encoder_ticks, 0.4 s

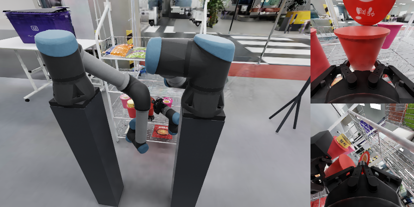R joints -188 33 58 -269 -37 -55, 536 13 -356, 70 71 -2, 43 -40 81, 1. L joints -227 42 54 -248 -58 -16, 543 63 -508, 90 -18 -40, -20 -98 0, 77. Camera -466 -144 323, 82 12 -57, 14 -99 0
-86,2426,2710,-1018,1624,1419,1,-530,2521,2667,-769,1384,1868,77

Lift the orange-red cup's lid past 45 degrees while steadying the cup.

-96,2430,2708,-1023,1634,1405,0,-530,2521,2667,-769,1384,1868,37
